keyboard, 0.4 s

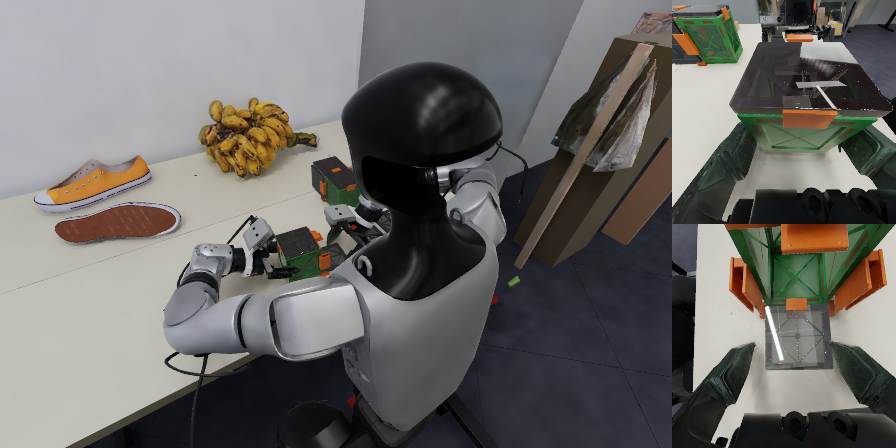R 6 552 530, -53 80 -28, -42 4 91, 81. L -100 528 487, 81 42 42, 46 0 -89, 73. Camera 572, 0 66 75, 100 0 0

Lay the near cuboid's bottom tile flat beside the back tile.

R> f1 w1 j1 L> x13
